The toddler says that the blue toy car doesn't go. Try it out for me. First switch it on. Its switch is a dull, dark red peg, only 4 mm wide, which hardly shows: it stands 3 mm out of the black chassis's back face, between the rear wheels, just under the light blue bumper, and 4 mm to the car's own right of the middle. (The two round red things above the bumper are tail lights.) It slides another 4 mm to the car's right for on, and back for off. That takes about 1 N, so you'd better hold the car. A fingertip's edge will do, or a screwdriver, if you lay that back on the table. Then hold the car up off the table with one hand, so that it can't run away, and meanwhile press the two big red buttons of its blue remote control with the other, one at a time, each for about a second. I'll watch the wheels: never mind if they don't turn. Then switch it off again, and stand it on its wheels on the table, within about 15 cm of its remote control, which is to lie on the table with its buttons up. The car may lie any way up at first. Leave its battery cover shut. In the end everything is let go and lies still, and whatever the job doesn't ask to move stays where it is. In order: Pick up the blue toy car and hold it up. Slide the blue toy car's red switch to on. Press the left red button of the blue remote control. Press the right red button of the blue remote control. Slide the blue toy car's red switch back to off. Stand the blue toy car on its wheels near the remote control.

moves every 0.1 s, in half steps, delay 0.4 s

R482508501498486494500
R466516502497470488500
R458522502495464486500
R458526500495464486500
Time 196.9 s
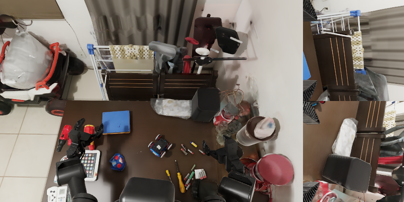C563 R580763327480556580597498526106e574754206 L413767357525529592597501474105e424759218

R456524502495464486500
R456526500495464486500
R456522500495464484500
R458524500495464484500
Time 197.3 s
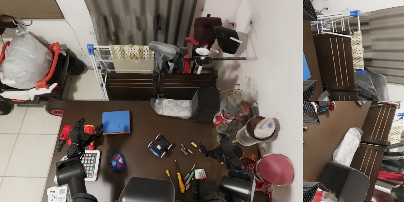C563 R573765328469559574589491544106e581750205 L413767357525529592597501474105e424759218

R458522502495464486500
R460522502495466486500
R458520504497464484500
R456520504497464484500e553466551
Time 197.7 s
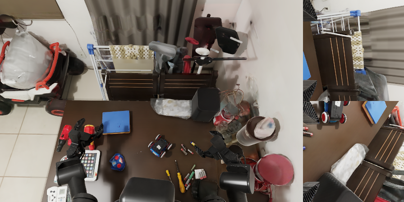C563 R565770328458565563574484565106e593745208 L413767357525529592597501474105e424759218

R458520502495464484500
R460520502495464486500
R460520504497464486500
R460522504497464484500
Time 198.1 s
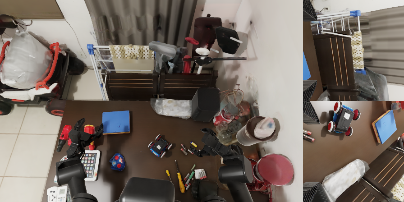C563 R556774329451571550554480582106e603740216 L413767357525529592597501474105e424759218

R460520504497464484500
R460518504497464486500
R460518504497466486500
R460520506497466484500
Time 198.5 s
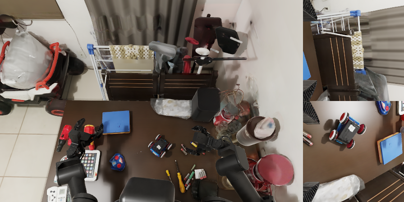C563 R548778329447577535529478593106e610734228 L413767357525529592597501474105e424759218

R458518506495464484500
R456518506495464486500
R456516506497464486500
R458518506497464486500
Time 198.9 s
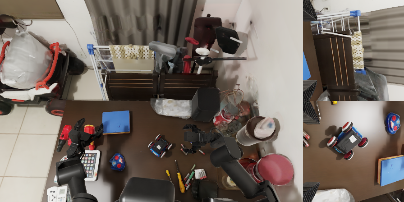C563 R540782329449584520502478598106e611732241 L413767357525529592597501474105e424759218

R458516506497466486500
R458518506497466486500
R456518506497464488500
R458518506497464486500
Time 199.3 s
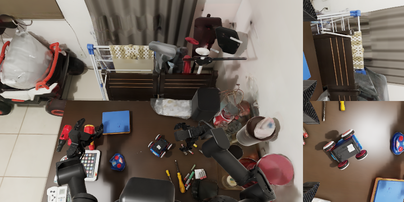C563 R532786330455589505475482595106e606733255 L413767357525529592597501474105e424759218

R458518506497466486500
R456516506497466486500
R460522506497466486500e453478566
R458526506497464486500e451472567
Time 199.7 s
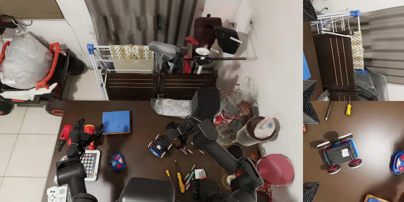C563 R524790330464593492450488586106e598734267 L413767357525529592597501474105e424759218

R476534505497476488500
R486536503498490494500
R498536500500496496500
R494528498
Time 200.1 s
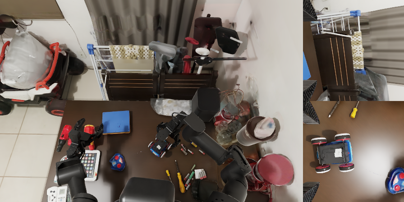C563 R515794331476596483430495571106e589733278 L413767357525529592597501474105e424759218

R494522498500496498500e497488512
R496518498e499486514
R502514502
R502514500
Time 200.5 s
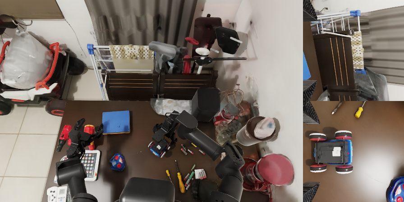C563 R513800332482596481424499565106e584731283 L413767357525529592597501474105e424759218

R500512500500498500500
R498512500
R496512498
R498508498e496492508
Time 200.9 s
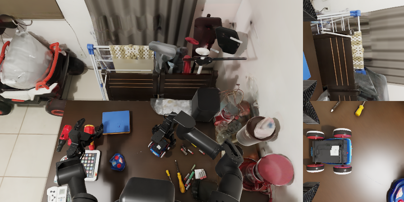C563 R512804331483597480423499564106e583730284 L413767357525529592597501474105e424759218

R498504498e498490508
R504500502
hold
hold
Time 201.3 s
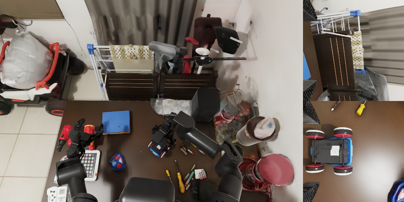C563 R511806331483597480422499563106e582730284 L413767357525529592597501474105e424759218

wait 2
R498524494500500500478
R495542490498500500478
R497548482498500498481
R495538486498500500491
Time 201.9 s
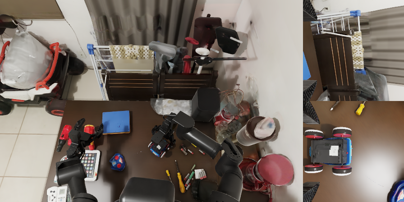C563 R511806331483597480422499563106e582730285 L413767357525529592597501474105e424759218

R495530488
R498520492
R496516492
R494516494
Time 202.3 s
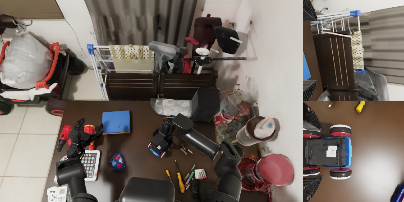C563 R511813330483597480423500563085e581731284 L413767357525529592597501474105e424759218

R494516494
R496514494
R496512496
R496512496
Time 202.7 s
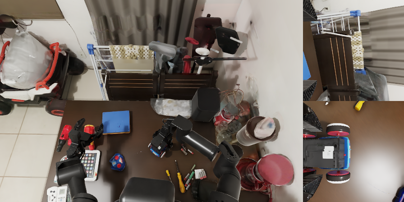C563 R510817329483596480423500563084e580733284 L413767357525529592597501474105e424759218

R496514494
R498510494
R498506496500500500460
R498502498500500500460
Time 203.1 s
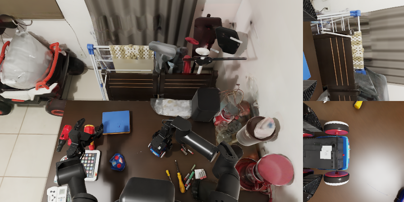C563 R510819328483596480423500563084e580733283 L413767357525529592597501474105e424759218

R498502498500500500460
R498500498500500500460
R498500498500500500460
R498500498500500500460
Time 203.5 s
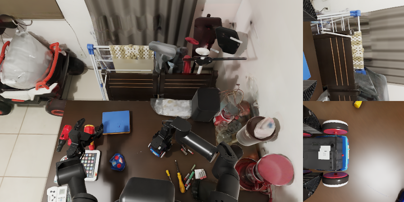C563 R510820328483596480423500563068e579734283 L413767357525529592597501474105e424759218

hold
hold
hold
hold
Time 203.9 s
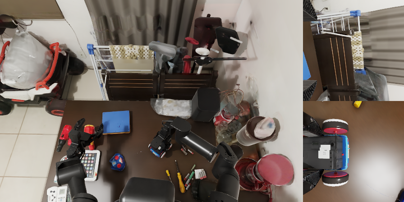C563 R510820328483596480423500564059e579734283 L413767357525529592597501474105e424759218

R498470500 L517506477500508508487
R498440498 L534512454503516516487
R496430506 L537518448501518516489e456468432
R484434507507506510490 L537520446501518516482e445460433
R472438501509510516490 L541520440501520520487
R474448495509508516490 L539520446501518516490
R470468494509508518490 L539518446501518516483
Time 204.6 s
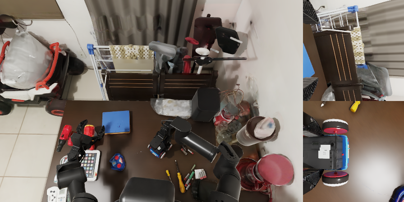C563 R509814326483596479423501563059e581733283 L417768352529529591594507468096e422756212

R464484492511510519490 L541518442501518518486e459454450
R467492490509510518490 L539518448501516516489e458454456
R467492490509510518490 L541518446501520516483
R464492494511512519490 L543518442501520518486
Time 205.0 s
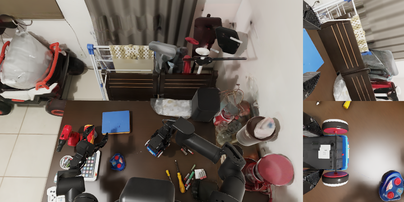C563 R504803326473595485427490567059e586732280 L424771341536532588588519456080e414750201

R468492492509510518490 L537518448501518516490
R467492490509510518490 L537516446501518514483
R464492492511512519490 L541518442503520518486
R467494490509510518490 L537516448501516516489
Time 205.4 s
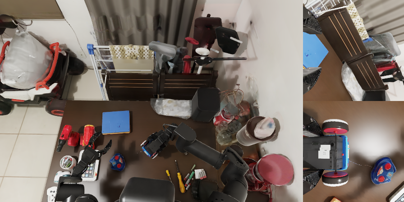C563 R496802324460592494434476571059e589735275 L432774331543535583579531446062e408742192

R467494490507510518490 L537516448501516514483
R466492494509512520490 L541514442503520518486
R468492492509510518490 L537516446501518516490
R467494490509510516490e496522462 L539514448501518514485
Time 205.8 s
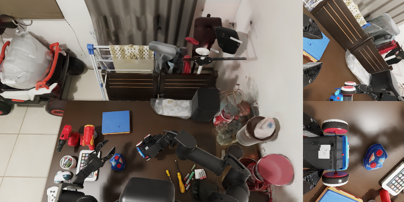C563 R488801321447585504445462574059e591739268 L440778319549540577566541437044e406735185

R468492492509510518490e494524462 L539514448503518516487
R465492488507508518490 L536514452503516514490
R480494495505506510490 L523508471500508508500
R492494500 L522510491500506504491
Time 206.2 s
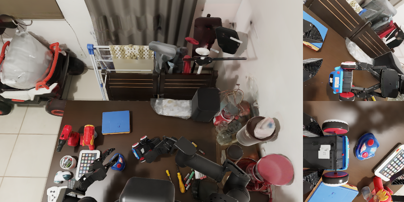C563 R482800320439578513454452575059e591742263 L446780310553544572553549431030e404729182

R496494504 L526514503500504504492
R498494506 L524516505500504504494
R498494506 L522512503
R498494506 L516510503500504502500
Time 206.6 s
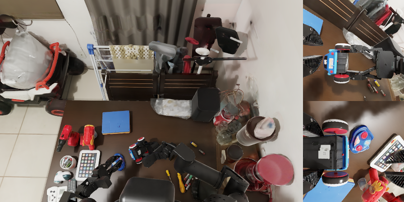C563 R477800318433572519462446575059e590746257 L452782302556548568543553427018e403725179

R498496504 L512510503
R498496502 L510510503
L510510501500502502500
L510508501
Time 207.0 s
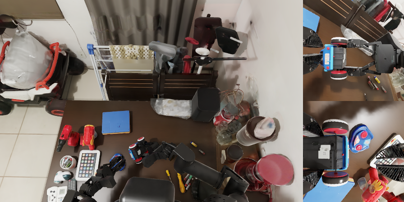C563 R477799318433572519463446575059e590746257 L457785303556549567540555426012e404728181

L510508501
L506506502
hold
hold
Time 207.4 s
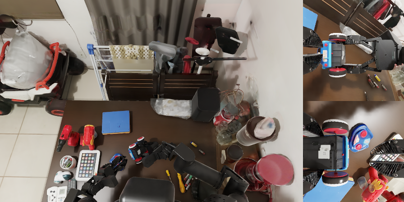C563 R477799318433572519463445575059e590746257 L459787303557550566538555426012e404729182

hold
hold
hold
hold
